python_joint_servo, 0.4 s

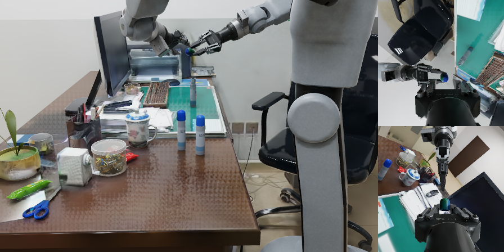R joints 7 9 -70 125 26 -5 0, 484 -145 273, 70 61 -37, 65 -33 69, 27. L joints -43 -63 116 -85 53 -4 -50, 486 -86 290, -10 -92 -37, 78 16 -61, 46. Camera -62 1186 488, 36 -87 -34, -92 -38 -1
right.servo_j([0.129, 0.153, -1.214, 2.173, 0.452, -0.090, 0.007])
right.gripper.move(0.027)
left.servo_j([-0.755, -1.092, 2.023, -1.486, 0.917, -0.078, -0.868])
left.gripper.move(0.046)

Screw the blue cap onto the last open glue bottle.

right.servo_j([0.107, 0.166, -1.228, 2.203, 0.432, -0.109, 0.079])
right.gripper.move(0.000)
